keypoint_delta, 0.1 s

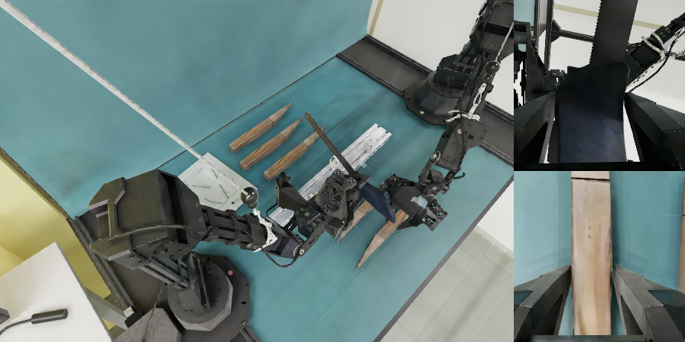R 350 768 367, -26 94 -23, -67 0 75, 27. L 220 597 366, 75 9 65, -5 -98 20, 45. Camera 792, 0 83 56, 100 0 0

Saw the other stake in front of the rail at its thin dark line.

R501503500482500522518499482 L500500500503544491498456509
